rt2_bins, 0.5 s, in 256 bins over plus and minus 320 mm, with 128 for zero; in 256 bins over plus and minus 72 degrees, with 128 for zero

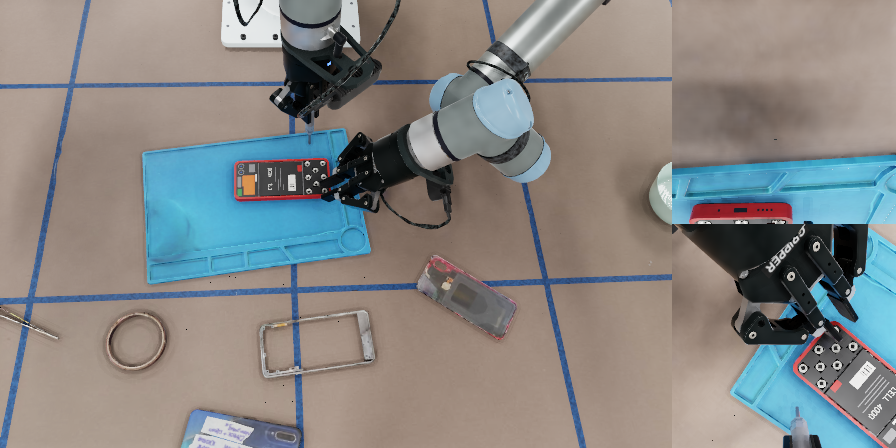R 343 22 107, 0 0 -100, 63 -77 0, 15. L 441 51 30, -1 -72 -70, 100 0 0, 22. Camera 847 -4 805, -41 7 -91, 6 100 5

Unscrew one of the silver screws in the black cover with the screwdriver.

0 128 128 126 128 128 128 255 128 128 128 128 128 128 191
